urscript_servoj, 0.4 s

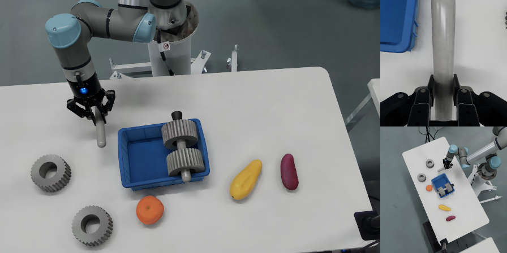R joints 103 -99 -127 -27 98 -22, 514 23 78, 22 21 -95, 60 -80 -3, 25. Camera 850 440 966, -42 -17 -89, -39 92 1
servoj([1.8035, -1.7362, -2.2171, -0.4759, 1.7178, -0.3879])
rq_move(184)

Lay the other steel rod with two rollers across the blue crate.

servoj([1.7142, -1.7619, -2.3398, -0.1063, 1.8925, -0.4628])
rq_move(255)
